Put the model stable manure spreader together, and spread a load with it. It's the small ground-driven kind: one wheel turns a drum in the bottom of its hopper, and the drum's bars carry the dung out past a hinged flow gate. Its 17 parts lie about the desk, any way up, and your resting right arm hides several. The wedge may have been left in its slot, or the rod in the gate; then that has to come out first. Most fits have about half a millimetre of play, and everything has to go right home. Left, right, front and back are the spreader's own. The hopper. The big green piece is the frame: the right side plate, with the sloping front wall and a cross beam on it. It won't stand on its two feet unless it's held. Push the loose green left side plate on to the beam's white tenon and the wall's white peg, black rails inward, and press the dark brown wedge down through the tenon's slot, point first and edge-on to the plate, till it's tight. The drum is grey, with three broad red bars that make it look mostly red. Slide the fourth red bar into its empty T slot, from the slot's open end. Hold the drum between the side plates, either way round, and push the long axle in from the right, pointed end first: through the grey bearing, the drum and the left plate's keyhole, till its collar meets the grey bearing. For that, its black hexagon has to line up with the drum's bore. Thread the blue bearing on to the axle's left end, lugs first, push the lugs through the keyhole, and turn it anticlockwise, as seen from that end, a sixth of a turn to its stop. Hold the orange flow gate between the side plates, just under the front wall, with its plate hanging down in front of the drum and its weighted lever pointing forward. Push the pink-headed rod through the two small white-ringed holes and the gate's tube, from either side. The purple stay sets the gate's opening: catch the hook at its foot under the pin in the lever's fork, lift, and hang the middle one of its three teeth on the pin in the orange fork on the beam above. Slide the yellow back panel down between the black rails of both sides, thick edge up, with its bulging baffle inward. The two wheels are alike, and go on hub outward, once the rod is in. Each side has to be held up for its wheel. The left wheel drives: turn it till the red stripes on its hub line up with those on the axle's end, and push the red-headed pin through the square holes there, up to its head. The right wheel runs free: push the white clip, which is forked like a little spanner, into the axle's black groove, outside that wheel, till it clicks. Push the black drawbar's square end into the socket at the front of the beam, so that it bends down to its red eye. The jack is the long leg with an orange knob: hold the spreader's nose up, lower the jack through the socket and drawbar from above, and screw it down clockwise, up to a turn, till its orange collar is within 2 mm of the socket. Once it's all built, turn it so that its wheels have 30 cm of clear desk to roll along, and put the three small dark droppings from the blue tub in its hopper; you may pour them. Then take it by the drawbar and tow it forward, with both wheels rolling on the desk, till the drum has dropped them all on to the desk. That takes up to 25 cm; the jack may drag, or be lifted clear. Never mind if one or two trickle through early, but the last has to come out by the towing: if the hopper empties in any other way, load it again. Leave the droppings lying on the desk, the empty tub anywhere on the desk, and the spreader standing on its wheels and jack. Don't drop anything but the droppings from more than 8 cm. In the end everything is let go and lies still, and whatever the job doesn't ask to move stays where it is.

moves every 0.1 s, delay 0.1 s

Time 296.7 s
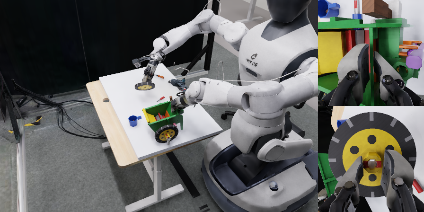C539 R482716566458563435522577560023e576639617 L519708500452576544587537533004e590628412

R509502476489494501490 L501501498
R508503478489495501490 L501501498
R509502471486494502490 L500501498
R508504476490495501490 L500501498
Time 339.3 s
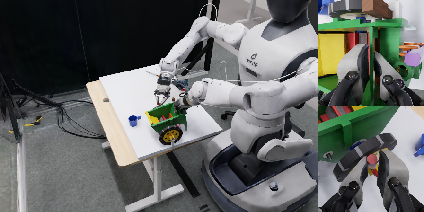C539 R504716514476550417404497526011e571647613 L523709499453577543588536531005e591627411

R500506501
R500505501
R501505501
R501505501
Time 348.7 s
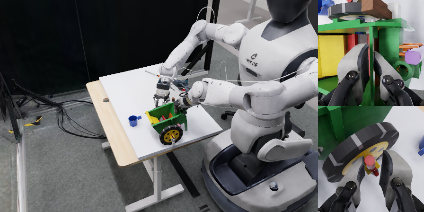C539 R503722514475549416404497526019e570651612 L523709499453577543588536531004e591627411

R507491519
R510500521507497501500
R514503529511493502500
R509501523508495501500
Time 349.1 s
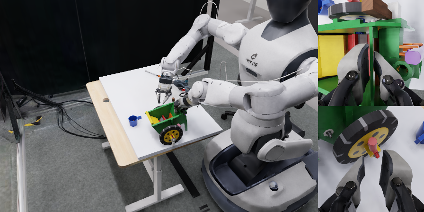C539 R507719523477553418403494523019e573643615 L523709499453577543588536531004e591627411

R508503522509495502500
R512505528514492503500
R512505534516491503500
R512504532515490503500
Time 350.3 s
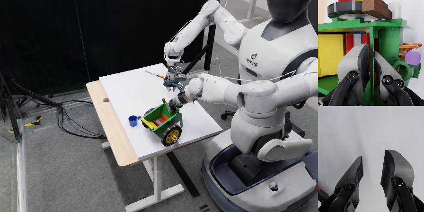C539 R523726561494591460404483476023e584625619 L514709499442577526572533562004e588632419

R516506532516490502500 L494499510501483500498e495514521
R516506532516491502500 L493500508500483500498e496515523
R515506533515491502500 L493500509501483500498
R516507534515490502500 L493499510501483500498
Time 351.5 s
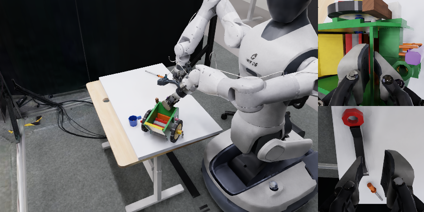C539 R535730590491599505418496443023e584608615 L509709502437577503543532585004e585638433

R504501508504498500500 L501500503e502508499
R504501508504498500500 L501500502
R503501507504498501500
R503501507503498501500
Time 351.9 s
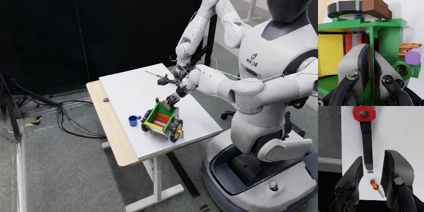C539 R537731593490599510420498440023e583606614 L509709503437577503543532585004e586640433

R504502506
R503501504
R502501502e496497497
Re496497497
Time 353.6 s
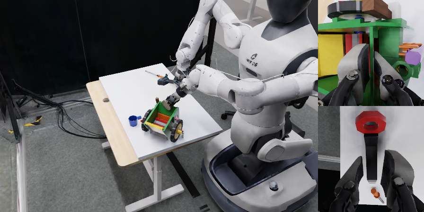C539 R537739595490599513421500438023e579613615 L509709503437577503543532584004e586640433

R500508501
R500505501500500500477
R501502501500500500477
R501501501500500500487
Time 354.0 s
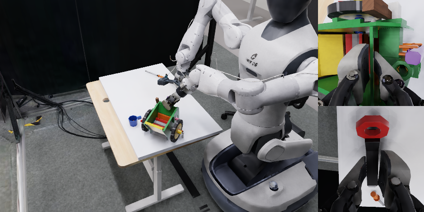C539 R536741595489599513421499438015e578614615 L509709503437577503543532584004e586640433

R501501501501500499487
R501501501501500499487
hold
hold
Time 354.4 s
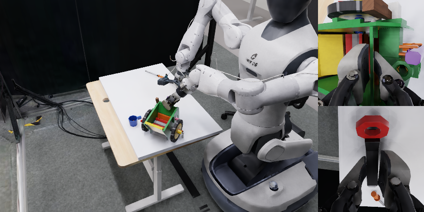C539 R536741595490599513421500438015e578614615 L509709503437577503543532584004e586640433

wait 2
R501486497500497501490
R501471494500495501490
R499473488500488501490
R497484482499482501490
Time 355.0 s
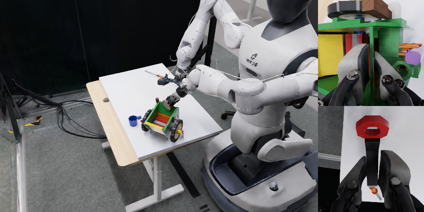C539 R537735594489599513425500434015e580609614 L509709503437577503543532584004e586640433

R500490480499481501490
R500491481500481501490
R500492480500481501490
R500492480500481501490
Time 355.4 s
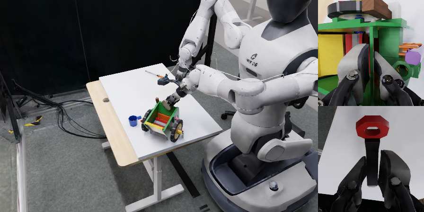C539 R535731586484598508446499416015e580604612 L509709503437577503543532584004e586640433

R501492480500481501490
R500492480499481501490
R500492480499481501490
R500492481500481501490
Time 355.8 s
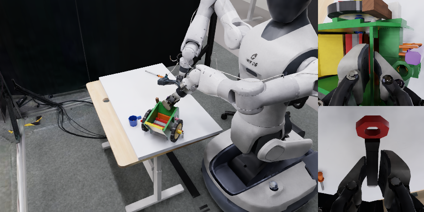C539 R535728578480598503472497404015e579601609 L509709503437577503543532584004e586640433

R501492480500481501490e493488488
R501492481500481501490e493488488
R501493481501480501490
R501493481500481501490
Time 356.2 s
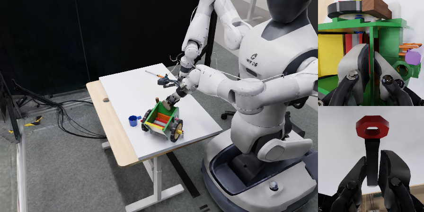C539 R534724570478598497500497400015e577597605 L509709503437577503543532584004e586640433

R501492480500481501490
R500492482500481501490
R500492481500481501490
R500493482501481502490
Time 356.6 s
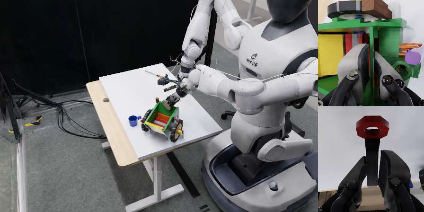C539 R534721562479597490528497404015e575594602 L509709503437577503543532584004e586640433

R501493480500481502490
R501492480500481501490
R500492481500480501490
R500492482500480501490
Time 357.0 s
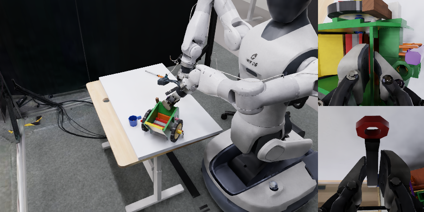C539 R534718553480597484554497416015e573591599 L509709503437577503543532584004e586640433

R500492483501481501490
R499492482501481502490
R499493482500482502490
R499494484500484501490e493489480
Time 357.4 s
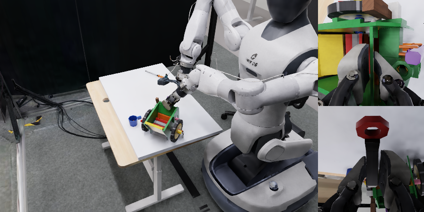C539 R534715545483596479575499434015e572589595 L509709503437577503543532584004e586640433

R499495489501489501490e493487478
R498497492501492501490
R498499492500494500490
R497499493500495500490
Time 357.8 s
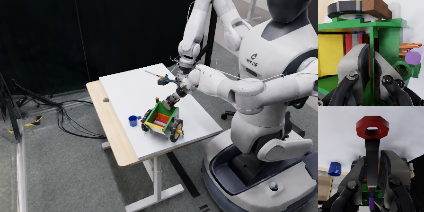C539 R534714540486596476584499446015e569586589 L509709503437577503543532584004e586640433

R498499494501495500490e494492482
R498499494501496501490e494490479
R498499494501496501490
R499499494500496500490
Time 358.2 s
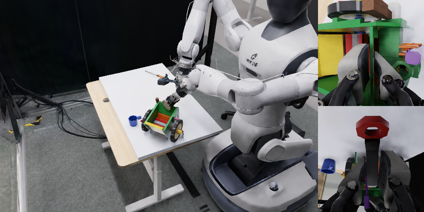C539 R533713538487596476587500451015e567584584 L509709503437577503543532584004e586640433

R499499496
Re498495488
Re499495489
R500501502
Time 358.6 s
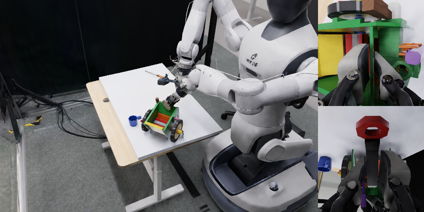C539 R533713536487596475589500454015e566583582 L509709503437577503543532584004e586640433

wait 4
R499500500
R499501498
R498501497
R498501496e496497488
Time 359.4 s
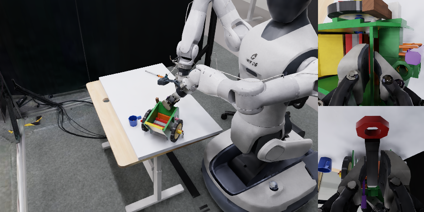C539 R532714536487596476589500454015e566583580 L509709503437577503543532584004e586640433

R498501496e496496486
R499501496
R499501495
R498501494
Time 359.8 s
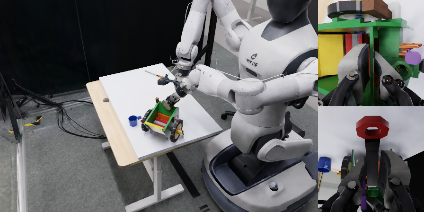C539 R532714534487596476589500454015e564582577 L509709503437577503543532584004e586640433

R497501494
R496501494e496499488
R497501496e497498488 L501500502
R498500498 L501499503
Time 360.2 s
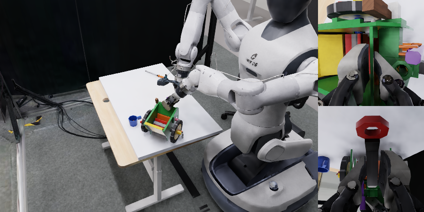C539 R531715532488596475589500454015e563583575 L509709502437577503543532584004e586640433

hold
hold
hold
R496501493
R493502488
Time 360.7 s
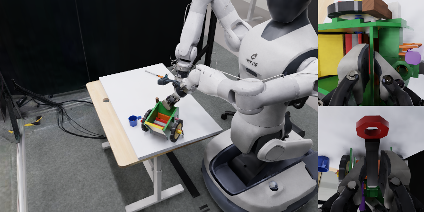C539 R530715532488596475589500454015e562583573 L509709503437577503543532584004e586640433

R495502491
R496502493
R496502493
R495502493
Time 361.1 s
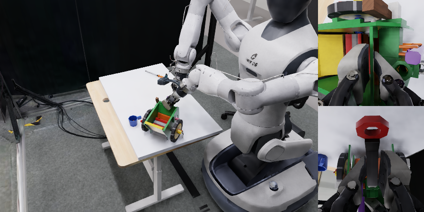C539 R528716528487596475589500454015e560584572 L509709503437577503543532584004e586640433

R496502494
R497502494
R497501495
R497501495
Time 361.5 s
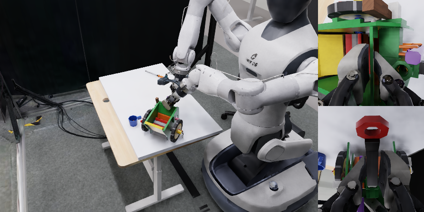C539 R527716525487596475589500454015e558585570 L509709503437577503543532584004e586640433

R497501496
R498501498
hold
L501500502
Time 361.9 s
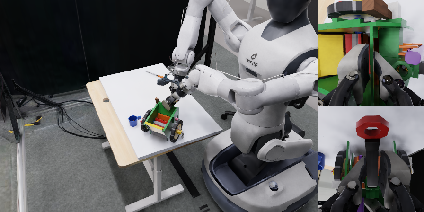C539 R526717524488596475589500454015e557585569 L509709502437577503543532584004e586640433

L501500502
hold
L501500502
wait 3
R499500500500499500514
R499500500500499500509
R500500499500500500506
R502500499 L497500495
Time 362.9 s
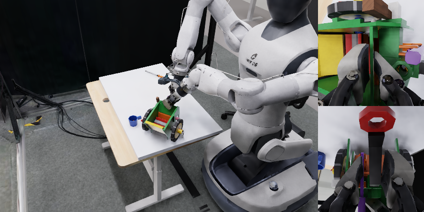C539 R526717524487596476589500454023e557586569 L510709504437577504544532584004e586640433

L497500494
R502500500 L498500496
R502500500 L498500497
R502500500 L498500497
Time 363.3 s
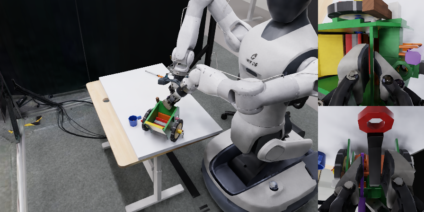C539 R526717524487596476589500454023e557586569 L510709504437577504544532584004e586640433

R502500500 L498500497
R502500500 L498500497
L498500497
L499500498
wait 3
R502486505
R503472509
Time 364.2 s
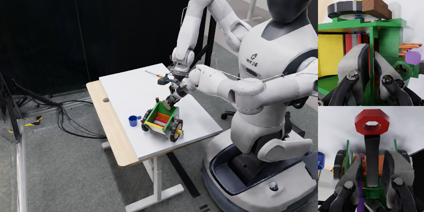C539 R526716524488596476589499454023e558585570 L510709503437577503543532584004e586640433

R500476508500501501500
R496487517500509501500
R496494530500515500500
R494498536500518499500
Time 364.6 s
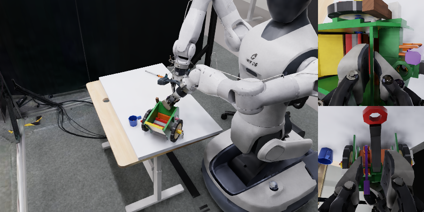C539 R526708530486596477585500448023e566580573 L510709503437577503543532584004e586640433

R494502537500519499500
R496502523500511500500
R496503522500511500500
R494504529500516500500 Le502507499
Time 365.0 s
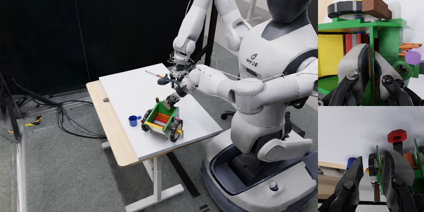C539 R525708542483596480573499431023e570579578 L509709503437577503543532584004e586640433

R496504523500512500500 Le502507499
R495504523499511500500e503505513 L509501508500508499498
R494506530499516500500e504506515 L517501515500516499498
R495504523500512500500 L514500511500512499498
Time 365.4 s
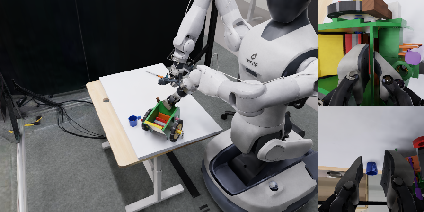C539 R523710553480597484559499419023e571580582 L511709504437578508549532581004e586641431

R495505522500511500500 L515500508500512500498
R493506530500516499500 L518501509499516500498
R496505524500512499500 L514501508499512500498
R496506523500511500500 L514500506500512500498e504503488
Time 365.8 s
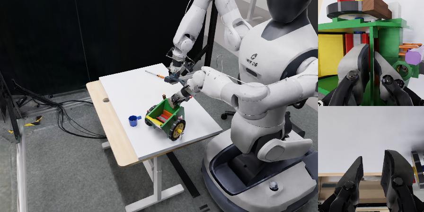C539 R522712563478597488543498410023e572582586 L517709508440578519564532570004e587640426

R494508530500515500500 L518500506500516501498e506503483
R495506524501511500500 L515501505500511500498
R495506524501512500500 L516501505500512500498
R494508530500516500500 L518501503500516500498
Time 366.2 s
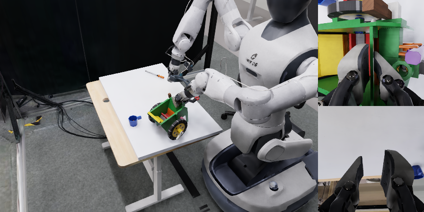C539 R520715573477597492527499404023e572583588 L523709510444577529575533557004e589640421

R496507524500511500500 L513501501499511500498
R496507524500511500500 L512501499499511501498
R494508530500516500500 L516501499499516501498
R495506524500512500500 L513501498500511500498
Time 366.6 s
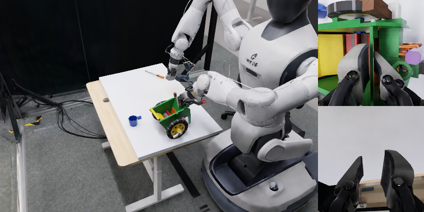C539 R519717583476597496508498400023e571586591 L529709511450577539585534541004e590638416

R496507524500511500500 L511501497500511501498
R495510530500515499500 L513501496499516501498
R497508524501511499500 L510501497499511500498
R497509524501511500500 L508501495500511501498e506501490
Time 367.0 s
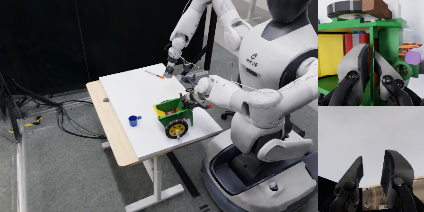C539 R516720595476597501489499401023e570590595 L534709509458577548591535523004e592636410

R496511530500516500500 L511501494500516502498e507500487
R497509525500512499500 L509501495500510500498
R497509525501511499504 L507501495500510501498
R496512530501515499500 L508501494500515502498
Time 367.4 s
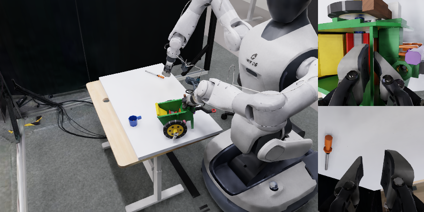C539 R515723603477597505473498404024e570593597 L537709507465576555592537508004e594635407

R498510524500511499500 L505502493500511501498
R497511524500511500500 L502501491500510501498
R496514530500515500500 L504502490500514501498
R498512525501512499500 L502501492500510501498
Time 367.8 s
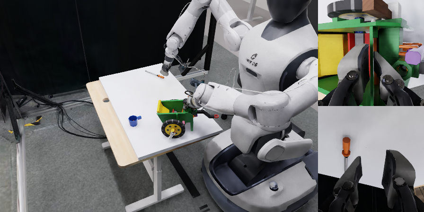C539 R513727613479597509456498410027e569598601 L540710505474575561591540490004e595633404

R497512525501511499500 L500502492500510502498
R496515529500514499500 L501502491500514502498
R497512524500512499500 L499501491500510501498
R498505510500505500500 L498502490500511501498e500503500
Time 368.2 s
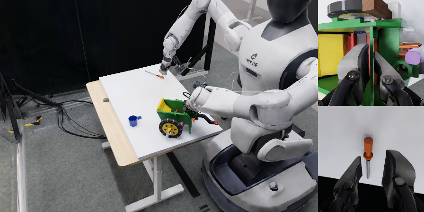C539 R513732624482598513440500420027e567605604 L541710502484574565587542473004e595632404

R499502501 L500502490501516502498e499503502
R500501500 L498502489502517502498
L497503488502517502498
L496503488502517503498
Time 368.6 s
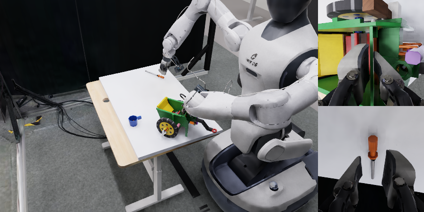C539 R512733626483598513439500421027e567606605 L541711497498573568576546454004e594632406

L494503488502517503498
L493503488502517502498
L492503489503516502498
L494503494502509502498
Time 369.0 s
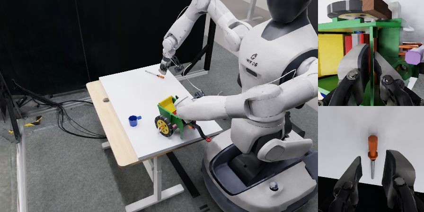C539 R512733626483598513438500421027e567606605 L540712492514571569559550437004e591631412

L494503495502507501498
L496502495502510501498
L494503495502509501498
L495502497502506501498
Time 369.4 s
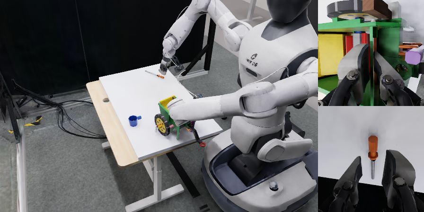C539 R512733626483598513438500421027e567606605 L538712489523569568548553430004e588633419

L497504498503502502498
L500505497505501503498
L501505496506501502498
L500504498505501501498
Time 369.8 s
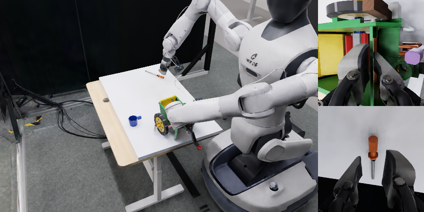C539 R512733626483598513438500421027e567606605 L538714487525567570542558430004e588636421

L499502501
L499501502
L500501502
hold
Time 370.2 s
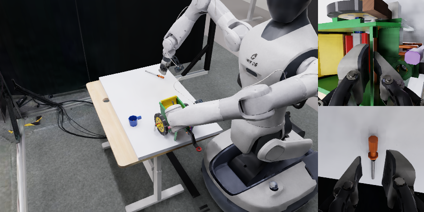C539 R512733626483598513438500421027e567606605 L538714487525565572541560431004e588638421

hold
hold
hold
hold
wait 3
